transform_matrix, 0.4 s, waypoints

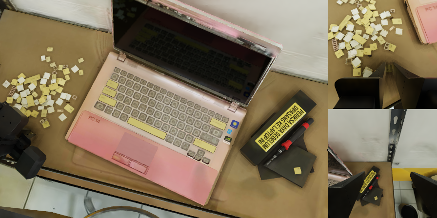R 356 -311 264, 74 1 -67, 0 -100 -1, 85. L 239 339 15, 45 -23 -86, -43 -90 1, 11. Camera 127 -4 877, 27 7 -96, 25 -97 0
right matrix: 0.669 -0.001 0.743 0.356 -0.010 -1.000 0.007 -0.311 0.743 -0.012 -0.669 0.264; gripper: 0.085
left matrix: 0.781 -0.433 0.450 0.239 -0.368 -0.901 -0.228 0.339 0.504 0.012 -0.863 0.015; gripper: 0.011

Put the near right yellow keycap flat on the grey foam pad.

right matrix: 0.669 -0.001 0.744 0.356 -0.010 -1.000 0.008 -0.311 0.743 -0.013 -0.669 0.264
left matrix: 0.778 -0.425 0.463 0.240 -0.382 -0.905 -0.189 0.327 0.499 -0.030 -0.866 0.044; gripper: 0.008
